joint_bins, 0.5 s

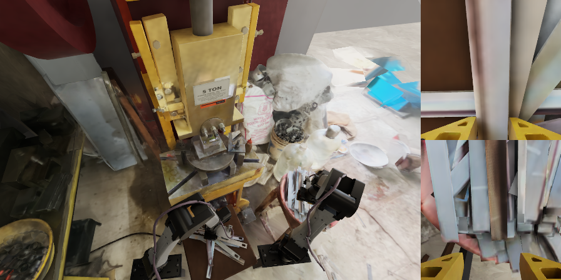R joints -44 115 57 -28 1 -18, 236 -503 652, 5 -5 -100, -43 -90 2, 38. L joints -61 128 49 -14 2 45, 137 30 573, -4 2 -100, -96 27 5, 20. Camera -64 29 1603, 64 -4 -77, -9 -100 -3

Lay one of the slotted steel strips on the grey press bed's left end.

128 128 128 128 128 128 103 128 81 132 80 125 129 0
